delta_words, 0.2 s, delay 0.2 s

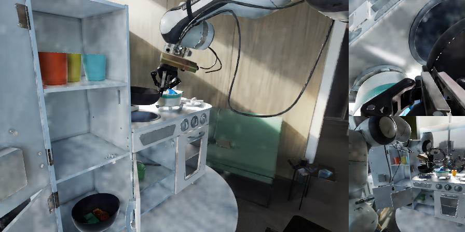R -53 135 840, -30 94 19, -94 -25 -22, 5. Camera 677, 1 26 96, 100 -4 0

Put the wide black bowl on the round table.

R right 69 up 5 near 19 ccw 2 close 5
